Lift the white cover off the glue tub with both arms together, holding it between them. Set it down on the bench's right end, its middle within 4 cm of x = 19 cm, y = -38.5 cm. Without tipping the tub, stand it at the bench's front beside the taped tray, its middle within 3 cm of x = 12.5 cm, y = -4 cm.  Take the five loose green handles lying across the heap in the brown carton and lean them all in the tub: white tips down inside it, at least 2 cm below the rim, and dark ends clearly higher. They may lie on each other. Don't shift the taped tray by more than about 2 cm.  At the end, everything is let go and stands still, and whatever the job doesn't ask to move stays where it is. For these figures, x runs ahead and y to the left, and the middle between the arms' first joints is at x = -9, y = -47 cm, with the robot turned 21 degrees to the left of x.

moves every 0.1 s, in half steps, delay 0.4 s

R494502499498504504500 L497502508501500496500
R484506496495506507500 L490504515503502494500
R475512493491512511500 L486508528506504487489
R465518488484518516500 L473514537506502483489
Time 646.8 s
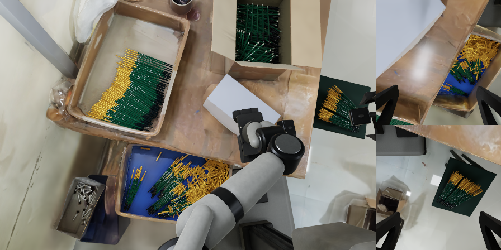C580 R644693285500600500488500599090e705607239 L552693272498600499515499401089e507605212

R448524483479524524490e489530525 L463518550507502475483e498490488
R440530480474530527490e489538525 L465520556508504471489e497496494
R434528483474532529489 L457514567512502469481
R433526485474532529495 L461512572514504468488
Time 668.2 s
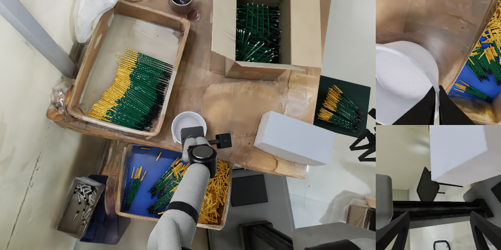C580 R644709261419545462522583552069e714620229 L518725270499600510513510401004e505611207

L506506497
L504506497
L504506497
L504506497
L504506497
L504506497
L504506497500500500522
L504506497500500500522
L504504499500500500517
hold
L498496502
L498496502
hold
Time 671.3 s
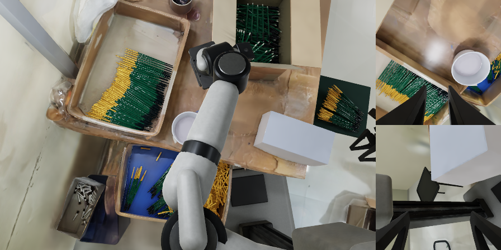C580 R644709261419545462522583552069e714620229 L525676313504600502537500407024e512604227

L596500573507454491505
L587510574511456491500
L578530570515456490500
L575554562518458486500
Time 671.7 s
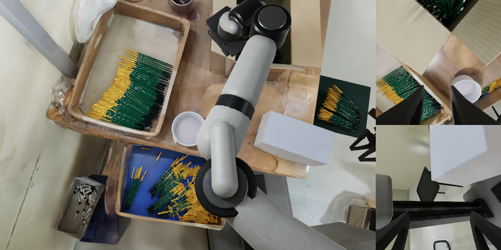C580 R644709261419545462522583552069e714620229 L538670330506600505564500423030e525608245

L562578554520460484500
L552588551524462485500
L547598546526464485500
L549598545528466483500e578612490
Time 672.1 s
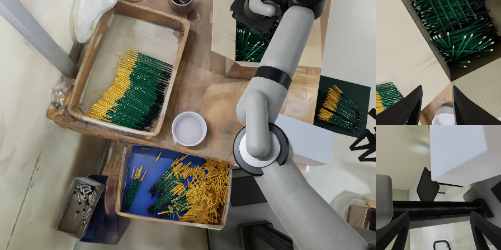C580 R644709261419545462522583552069e714620229 L553669347508598520585504448034e542616257

L549594546528472483500e578580490
L543590544524474485500
L530576530513486492500
L526562515503498494500
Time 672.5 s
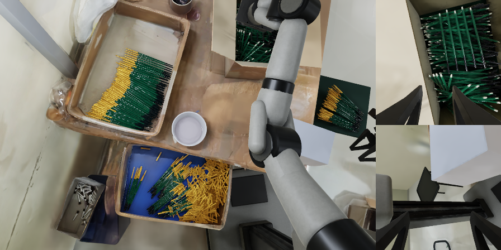C580 R644709261419545462522583552069e714620229 L559685358506591541597505476034e555638261

L511530507
L499500506
L495482511
L495488507
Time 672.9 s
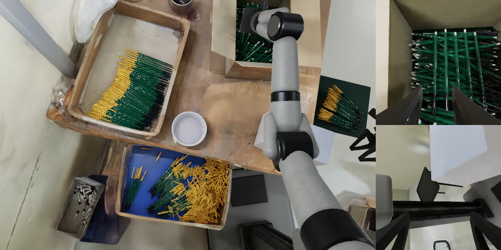C580 R644709261419545462522583552069e714620229 L566701366506584554599500490034e567648260

L495494505
L496496503
L498494504
hold
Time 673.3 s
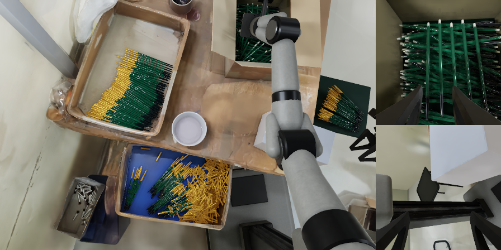C580 R644709261419545462522583552069e714620229 L567706366507585553599499489034e568647260

hold
L497518496
L493538489
L496542487
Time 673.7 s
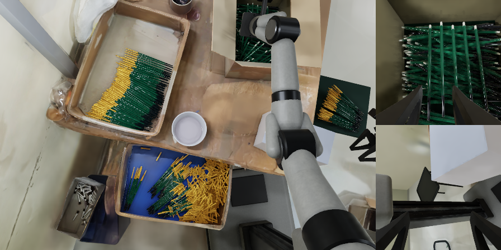C580 R644709261419545462522583552069e714620229 L566705366506584553599499490034e568647260

L498546482
L499536490
L501530494
L502520496498500500466
L500508498498498500466
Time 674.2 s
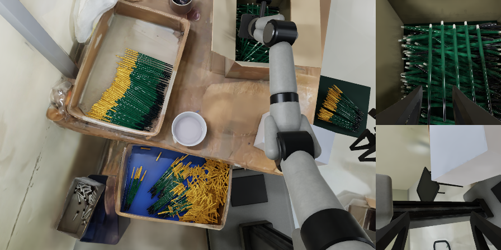C580 R644709261419545462522583552069e714620229 L566708366507583555599499490034e568648259

L501510494498500500479
L507506495498500498494
L505508495498500498494
L505508495498500500494
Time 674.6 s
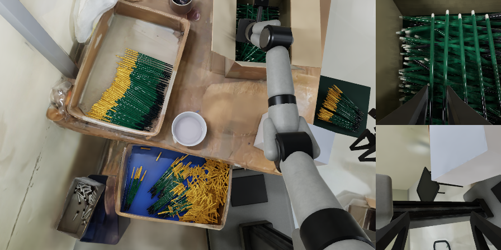C580 R644709261419545462522583552069e714620229 L565712366506583555600499490021e568649259

L505488495
L503466494
L501450496
L498450498
L499474496
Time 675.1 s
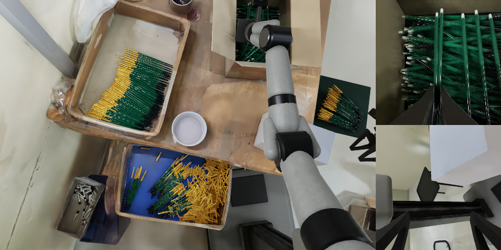C580 R644709261419545462522583552069e714620229 L564712365505584555600500491007e568649259

L503498494
L503506494
L502506496
L504502499
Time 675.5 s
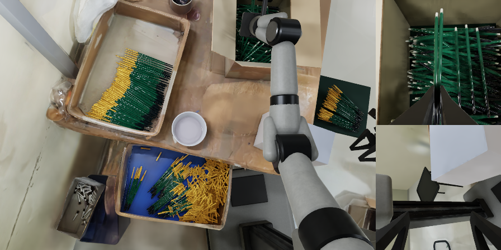C580 R644709261419545462522583552069e714620229 L565702366504583556600500491006e568651258

hold
hold
hold
hold
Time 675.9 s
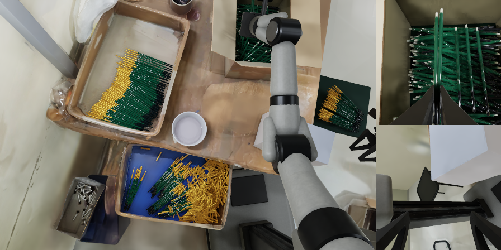C580 R644709261419545462522583552069e714620229 L565702365504583555600500491006e568651258

hold
L497476496
L495452491500502498494
L479422477506512499494
L467408459510522499494
L449408445512528500494
L440426436510530499494
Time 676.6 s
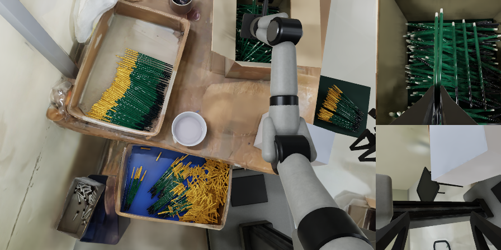C580 R644709261419545462522583552069e714620229 L566701363506584553600499491006e566652257

L432436429508526501494
L428434428508524503494
L419450425506520503494
L405466423506512503494
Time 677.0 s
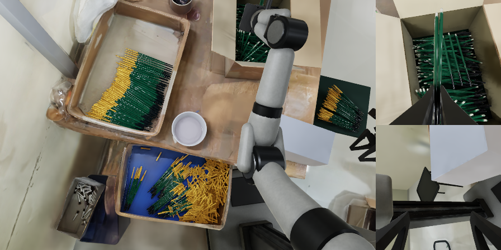C580 R644709261419545462522583552069e714620229 L563681358517579559597497475006e553656252

L397492422502506502494
L405506425
L403514425
L407514426498500504494e449490413
